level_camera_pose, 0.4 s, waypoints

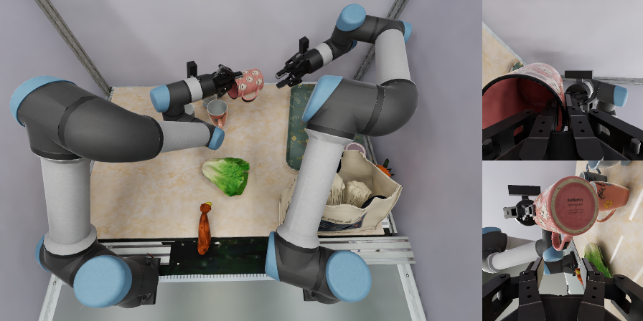R 137 678 656, -86 19 -47, 19 98 5, 44. L -19 653 647, 83 20 51, 17 -98 10, 7. Camera 909, -1 90 44, 100 1 0
R534670414414519453519598505044 L495663412583520551517402510007

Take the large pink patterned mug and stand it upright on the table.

R550675421429564469564576512074 L497672418571555544547417529000
